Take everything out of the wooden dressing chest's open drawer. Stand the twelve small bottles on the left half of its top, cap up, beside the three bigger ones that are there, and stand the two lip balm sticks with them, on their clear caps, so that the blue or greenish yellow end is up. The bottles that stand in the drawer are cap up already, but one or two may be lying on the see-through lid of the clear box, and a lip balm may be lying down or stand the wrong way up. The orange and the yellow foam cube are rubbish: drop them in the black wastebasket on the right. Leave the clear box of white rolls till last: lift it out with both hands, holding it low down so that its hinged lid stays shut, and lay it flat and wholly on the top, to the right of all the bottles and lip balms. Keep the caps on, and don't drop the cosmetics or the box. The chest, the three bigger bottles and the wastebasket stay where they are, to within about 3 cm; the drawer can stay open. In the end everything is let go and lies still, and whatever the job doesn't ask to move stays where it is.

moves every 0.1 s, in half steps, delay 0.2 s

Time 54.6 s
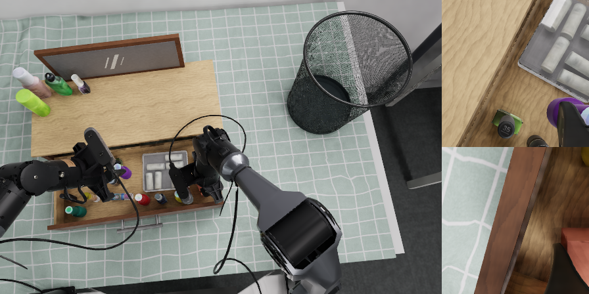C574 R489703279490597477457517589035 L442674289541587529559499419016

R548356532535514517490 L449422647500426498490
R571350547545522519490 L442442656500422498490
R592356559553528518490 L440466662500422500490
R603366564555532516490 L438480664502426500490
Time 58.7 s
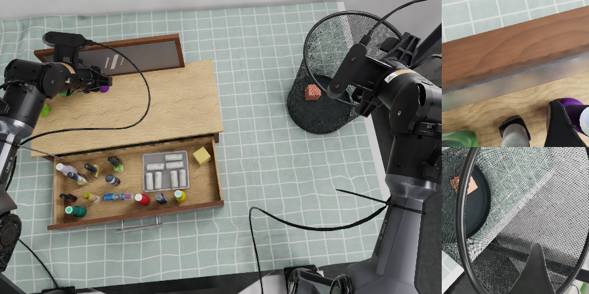C574 R566626319512571569546434559061 L426669342508586551599500484031

R433582401504560581500 L498474476
R439592409506562581500 L498464446496502500500
R441600411508562579500 L500464420496506500500
R450598424507552569500 L507496382496510502500
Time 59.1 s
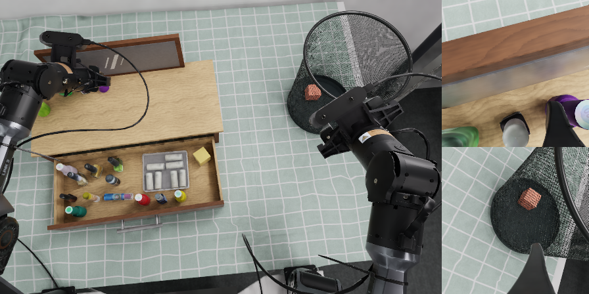C574 R555640300504574567586463535061 L426665339508585552599500484031

R457592437506542557500 L513526357496516502500
R467572457505528538500 L524554347496520500500
R474556470504518524500 L527568350498522498500
R487530485503510512500 L529578358500520498500
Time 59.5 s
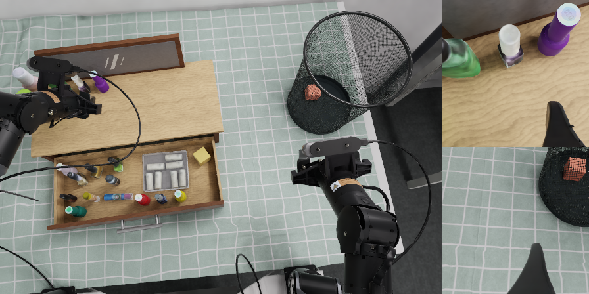C574 R548656288498572569599494509061 L425666317510587549598501479031

R495514492504504504500 L530582364500520498500
R498504496 L527578402500514498500
L525572438500510498500
L521560482502506498500
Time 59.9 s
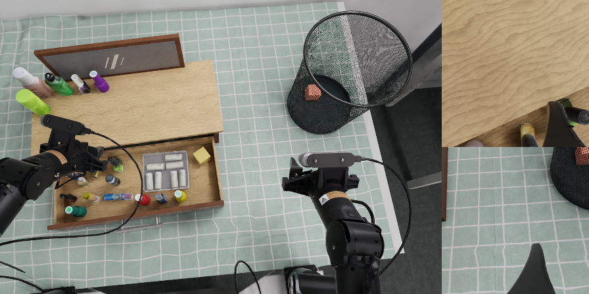C574 R546659287497571570600501504061 L429678294515587547595501468031

R500504498 L518550505
L513532511
L508524505
L506518498
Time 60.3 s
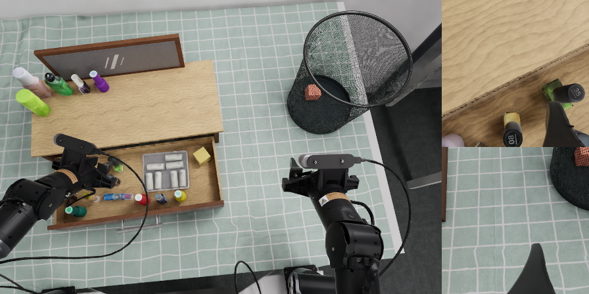C574 R546659286497571571600501504061 L431685292517585549594500466031

L504516496
L504518496
L504516494
L504514496
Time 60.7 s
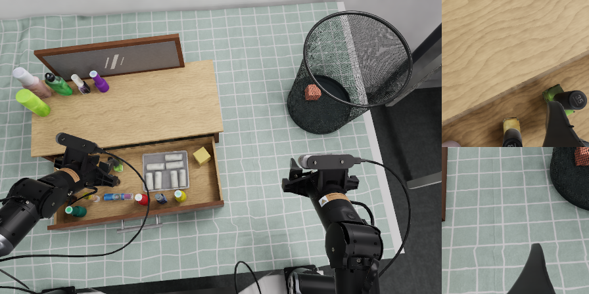C574 R546659286497571571600500504061 L431686293517585549594500466031

L502508496
L500504498
hold
hold
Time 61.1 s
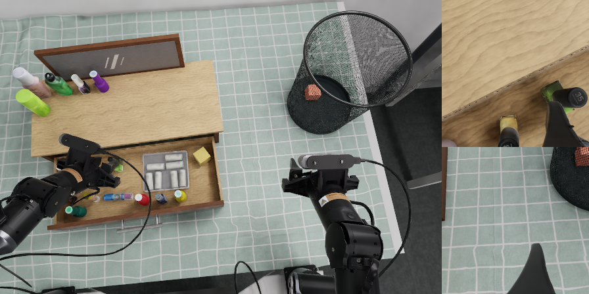C574 R546659286497571571600500504061 L432687292517586548594500466031

hold
L503516510500500500495
L508532521500500500495
L508536523
L506532521
L505516512502500498473
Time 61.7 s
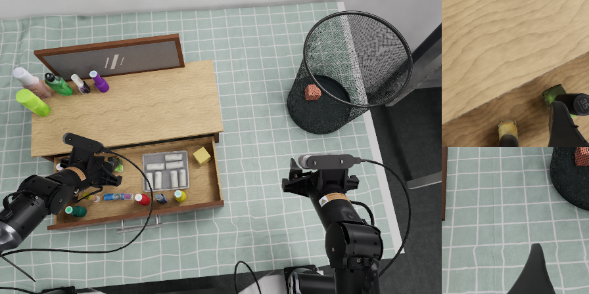C574 R546659286497571571600500504061 L432692294517587547594500466027

L502504506502500500473
L500498502500500500485
L500498502500500500486
L498476496500500500486
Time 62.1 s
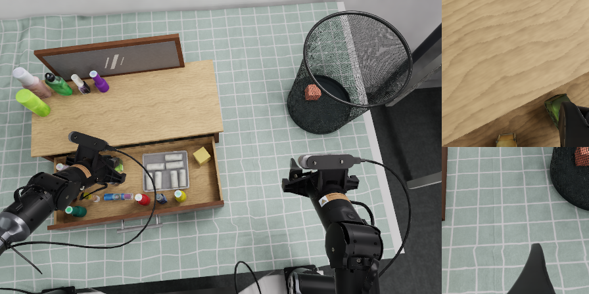C574 R546659286497571571600500504061 L433694296517586547594500466015

L497454492
L485408487500494500490
L477366486502488500490
L458342493502480498490
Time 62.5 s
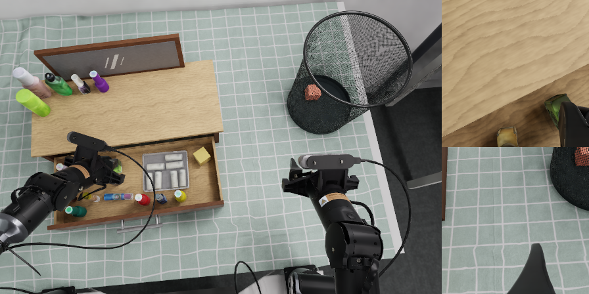C574 R546659286497571571600500504061 L432689294516587546594500466015

L442336498502472500490
L424346518502466500490
L411356535500462500490
L407394567500462500490
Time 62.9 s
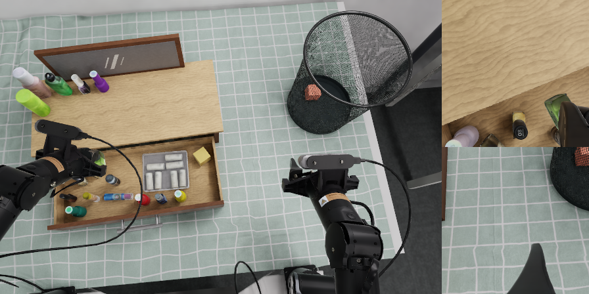C574 R546659286497571571600500504061 L426664295511586549598500478015

L407430589500464500490
L415488614498466500490
L422522627498466500490
L439544612500474500490
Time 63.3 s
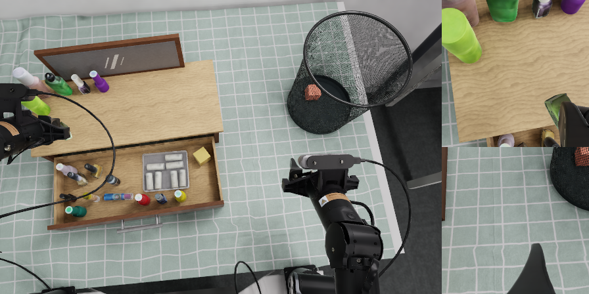C574 R546659286497571571600500504061 L412651310501586551600500498015

L453550593502478500490
L472542558504488500490
L481534533506492498490
L489514515506496498490
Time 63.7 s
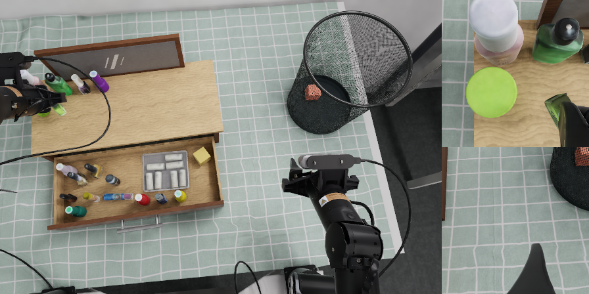C574 R546659286497571571600500504061 L404662326494588548599501510015

L491500507
L492494503
L492492503
L492492501
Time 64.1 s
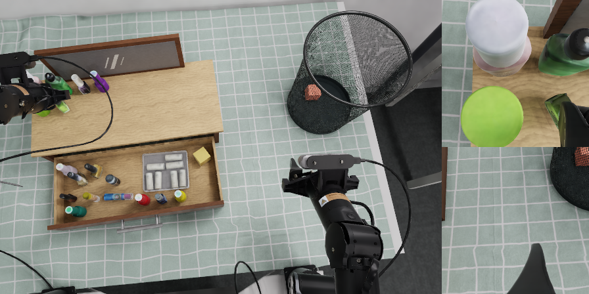C574 R546659286497571571600500504061 L404665327495587549599500511015

L492492501
L494492502
L496492502
L498494500
L500494500
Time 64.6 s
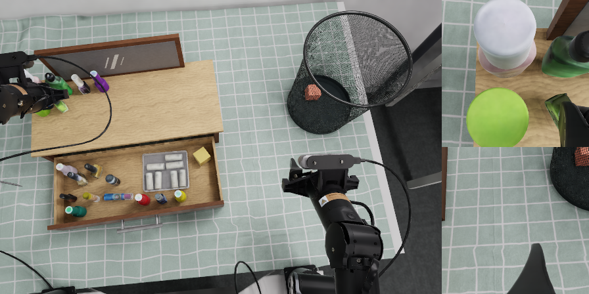C574 R546659286497571571600500504061 L403664327494587550599500512015

L500494500
L500494500
L500496500
L500496500
L500496500
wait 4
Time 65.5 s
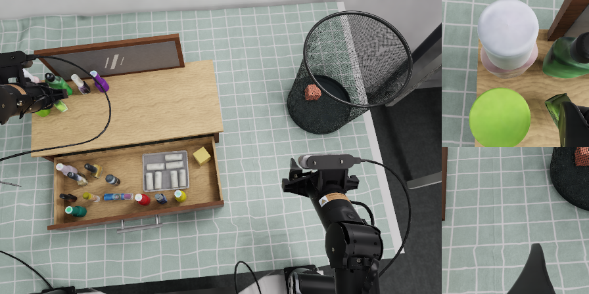C574 R546659286497571571600500504061 L403664327494586550599500512015

L500508500
L500516500
L500522498
L500526496
L500524496
L500520496
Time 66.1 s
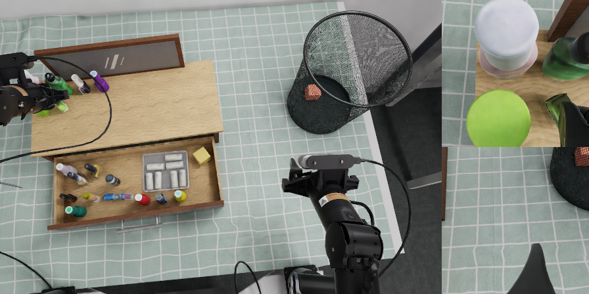C574 R546659286497571571600500504061 L403666328494586551599500512015

L500514498500500502514
L500508498500500502512
L500504498498500502510
L500506496
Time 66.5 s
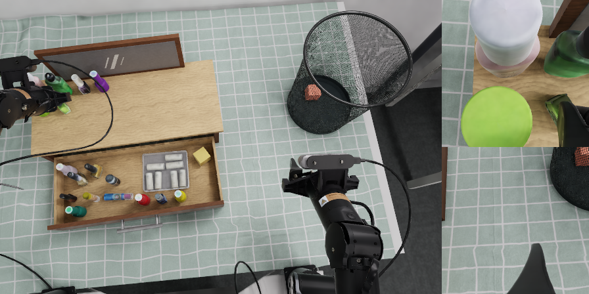C574 R546659286497571571600500504061 L403667328494585552599500512025

L503488482
L504468470
L527464436
L549470409494498500500
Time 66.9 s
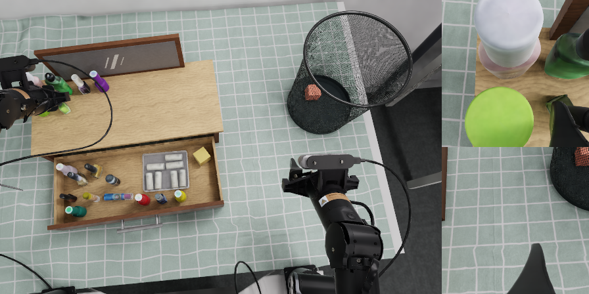C574 R546659286497571571600500504061 L403665327494585552599500512026

L583504380490496499500
L603534363486496499500
L611556358486494499500
L613564360486492501500
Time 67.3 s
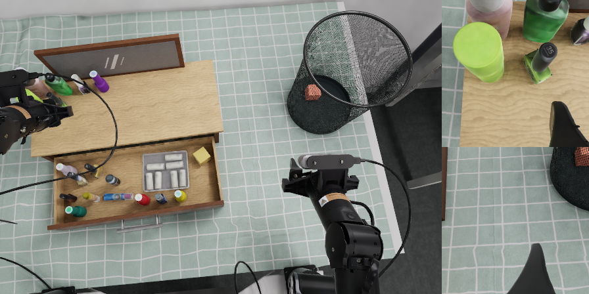C574 R546659286497571571600500504061 L414660310494586551599499513026

L611568362488492501500
L609570364488490501500
L604576365490490501500
L602578369490490503500
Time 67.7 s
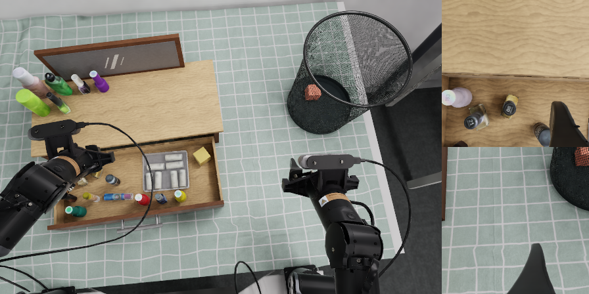C574 R546659286497571571600500504061 L435669288495588547599497515026

L580578396492492505500
L560580422493494508500
L525578464495496510500
L502572494497498510500
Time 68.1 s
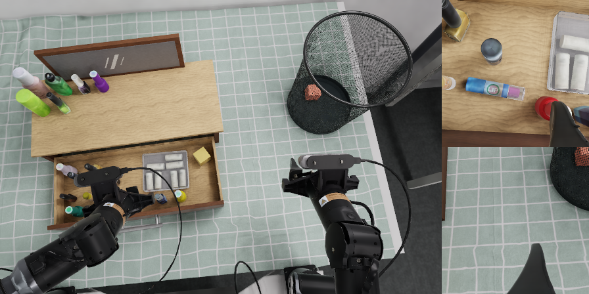C574 R546659286497571571600500504061 L451679270496590544598495519026

L494550504497500508500
L492532501497500508500
L490520499497500508500
L488518497497500508500
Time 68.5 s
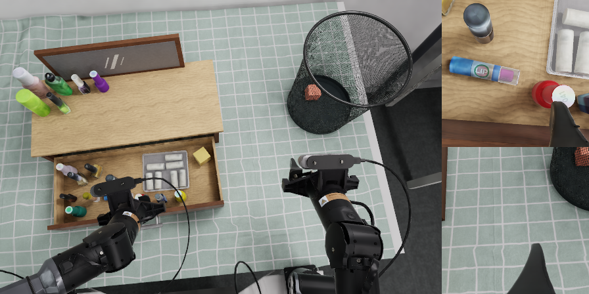C574 R546659286497571571600500504061 L453686270495590544598496519026

L488518497497500508500
L488518497497500508500
L490514497497500508500
L494508500
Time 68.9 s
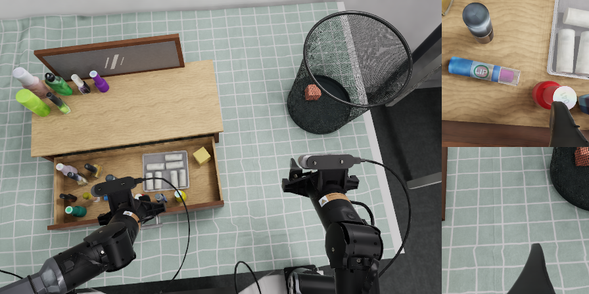C574 R546659286497571571600500504061 L453687269494590543598497519026

L496504500
hold
hold
hold
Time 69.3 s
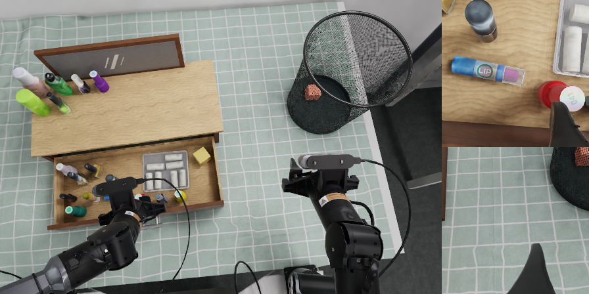C574 R546659286497571571600500504061 L452689269493590543598499519026

L496512506500498500505
L491526511498498502505
L493532514
L499532514
L501526510
L501520510
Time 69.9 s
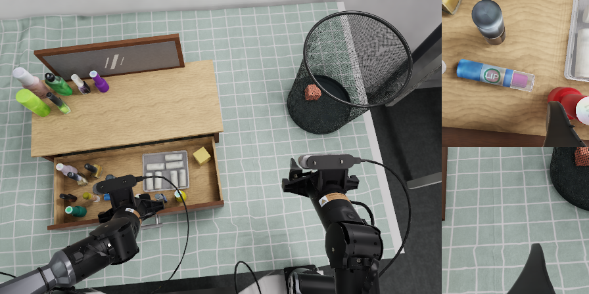C574 R546659286497571571600500504061 L450693271490590542598502520031

L502512506502500498469
L504504502502500498469
L504500500500500498483
L504500500500500498484
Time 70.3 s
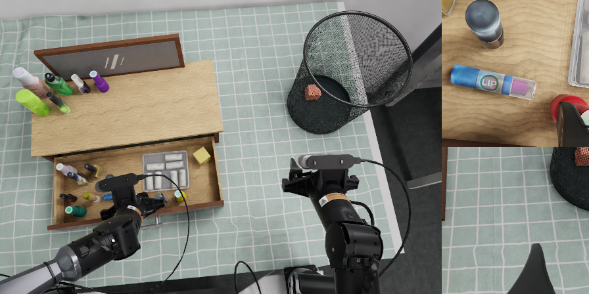C574 R546659286497571571600500504061 L450695272490590542598501520016

L502476502500500498484
L502452502500500498484
L488412527
L470378550
L448368576500498498490
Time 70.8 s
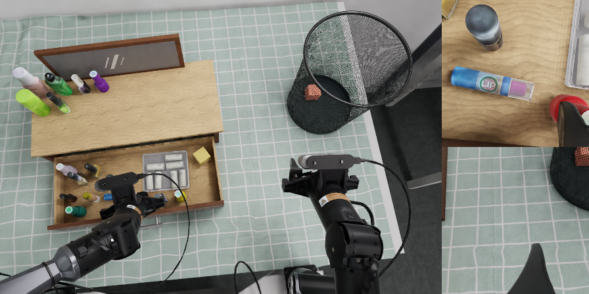C574 R546659286497571571600500504061 L450691274490590542598501520016

L435372591500498498490
L426386605500498498490
L421398610
L419420620500500498490
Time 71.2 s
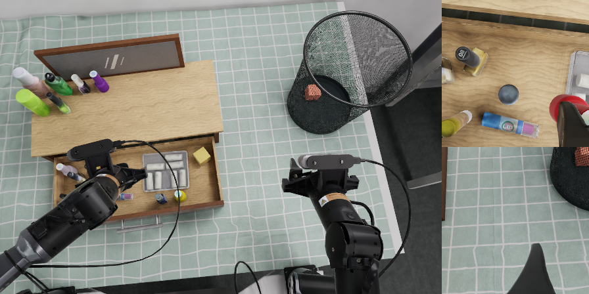C574 R546659286497571571600500504061 L440671290490590543597500524016

L416438624498500500490
L418458630500500500490
L416472632
L429494613500500498490
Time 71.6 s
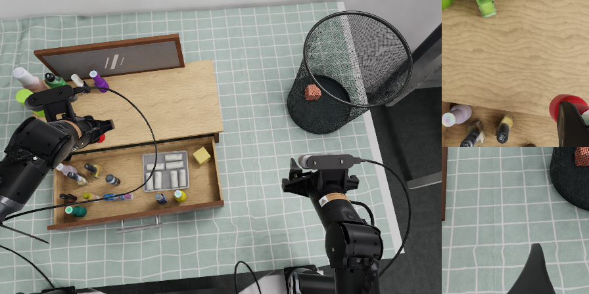C574 R546659286497571571600500504061 L425660311488590542596500526016

L443512594
L470526554
L492532527
L505516512504504496490
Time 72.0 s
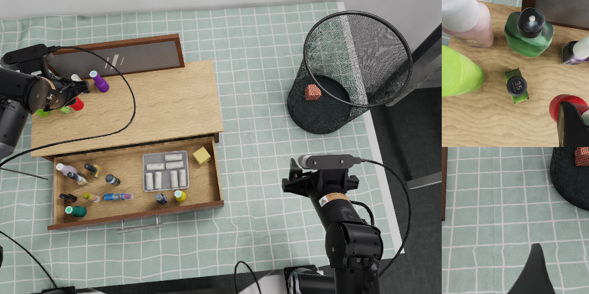C574 R546659286497571571600500504061 L413663328486591540596502529016

L509502509506504496490
L510494507504504496490
L510490505
L510490505
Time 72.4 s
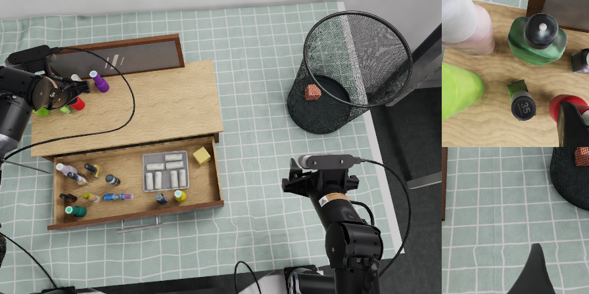C574 R546659286497571571600500504061 L413667328487591540596502527016

L510488505
L508488505
L504490504
L502492504
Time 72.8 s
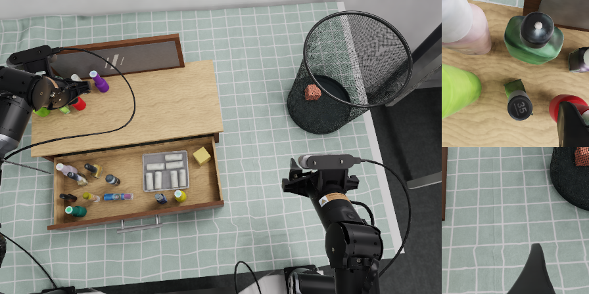C574 R546659286497571571600500504061 L414666329488591540596501527016

L502494502
L500494500
L500496500
L500496500
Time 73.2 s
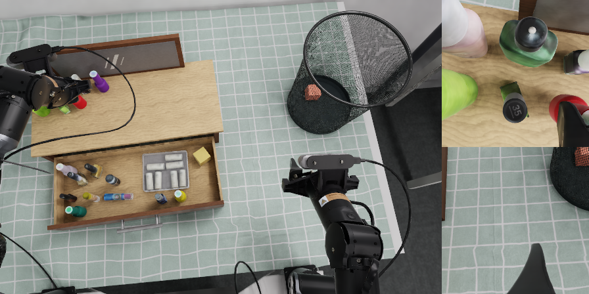C574 R546659286497571571600500504061 L414666329489590541597500526016

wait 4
L500508500
L500516500
L502522498
L500526496500498502490
L500524496
L500520498
L500512498500500502516
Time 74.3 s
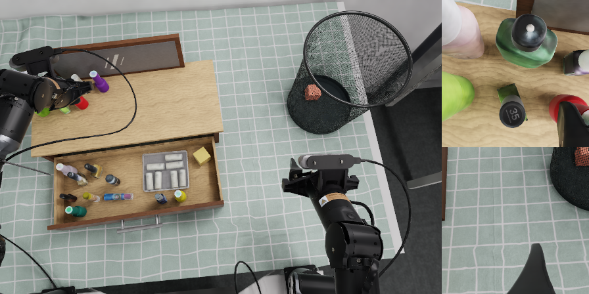C574 R546659286497571571600500504061 L414669329489590542597499526016

L500508496500500502516
L500506496498500502513
L500506496
L503488486
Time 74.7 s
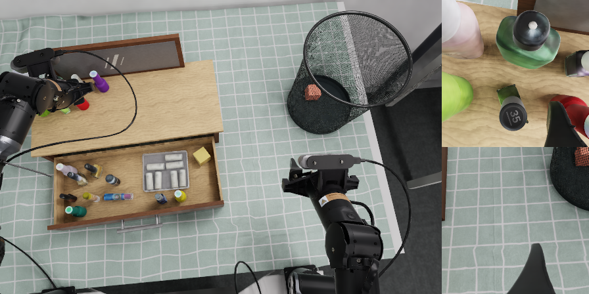C574 R546659286497571571600500504061 L414669330489590543597499526031

L506468474
L516462445500498502500
L524462422504498502500
L539502387506496502500
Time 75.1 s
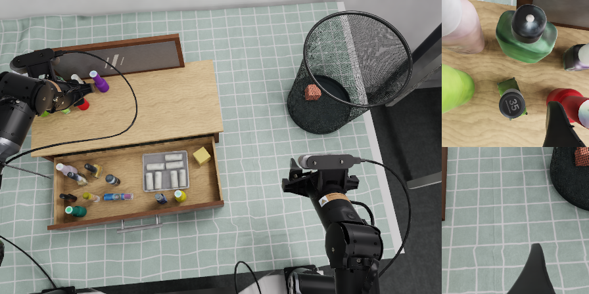C574 R546659286497571571600500504061 L415665326489590543597500526031

L548540365510494503500
L553572358514492503500
L555584360516492503500
L552590366516492505505
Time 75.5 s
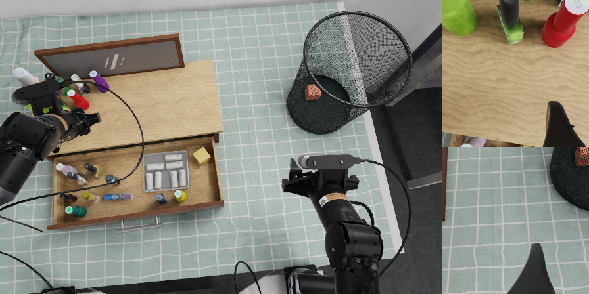C574 R546659286497571571600500504061 L423668305486588546596501528031

L550594369516492505505
L535588404514494503500
L521580435512494501500
L505564480508496501500
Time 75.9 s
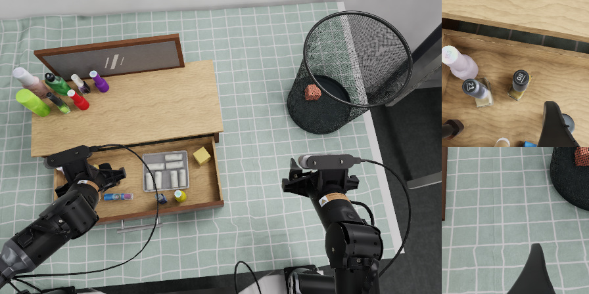C574 R546659286497571571600500504061 L432683282482583553595502530035

L495556510
L493538514
L491524507
L488514501498498504500
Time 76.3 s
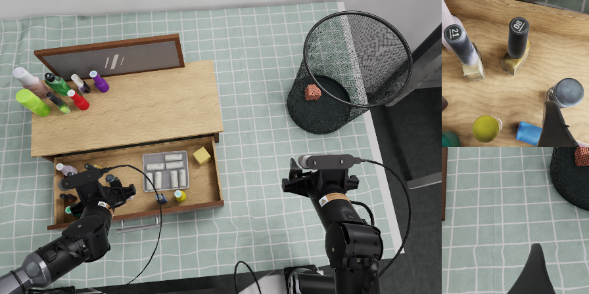C574 R546659286497571571600500504061 L434691281484581557595498530035

L488514499496496506500
L488514499496496506500
L488512497496498506500
L490508497
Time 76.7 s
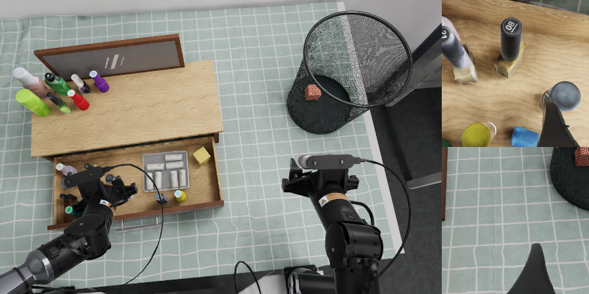C574 R546659286497571571600500504061 L433692281484581556595498530035

L492506497
L494504498
L494504498
L496502498
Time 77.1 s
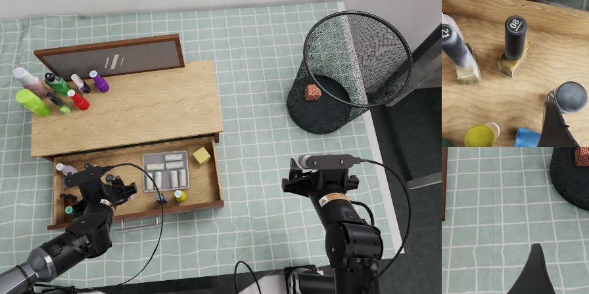C574 R546659286497571571600500504061 L433692281483581556595499531035

hold
hold
hold
hold
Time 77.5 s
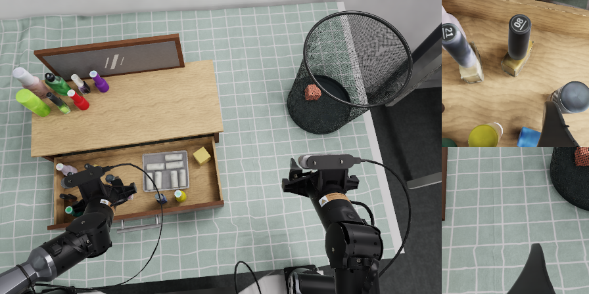C574 R546659286497571571600500504061 L432693281482581555595500531035

L497516512
L494532522
L496536526
L500530526
L505516518502502496464
L507504511502502496464
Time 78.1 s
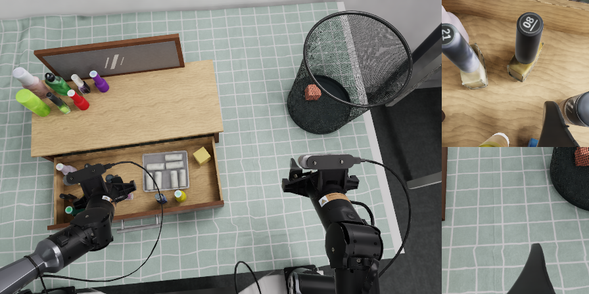C574 R546659286497571571600500504061 L430698284480582554595502532035

L508498507502502496478
L508498505502500496478
L508474499502500496479
L511452493
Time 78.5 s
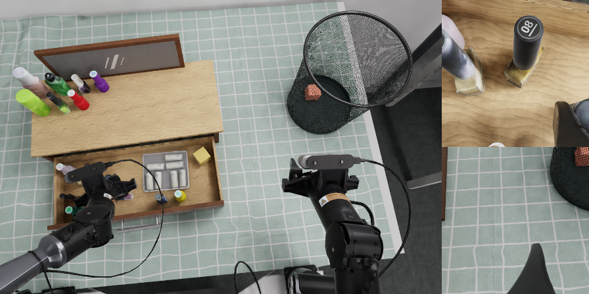C574 R546659286497571571600500504061 L430699285480582554595502531022

L510408505
L509374519
L504356554504498496490
L494354584502496496490
L483370615502494498490
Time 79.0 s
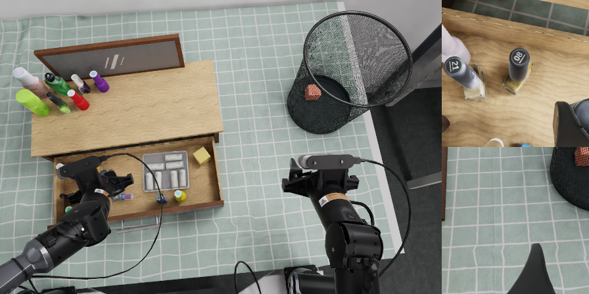C574 R546659286497571571600500504061 L431683288481582554595501533022

L480388631502494500490
L479424647500496500490
L478448655500496500490
L481482639
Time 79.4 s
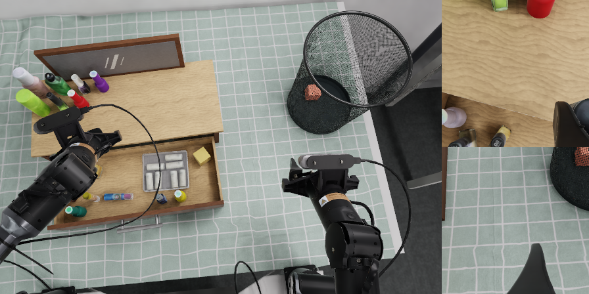C574 R546659286497571571600500504061 L428664309478581554593500538022

L487508617502498500490
L495526570
L499534536
L505516516
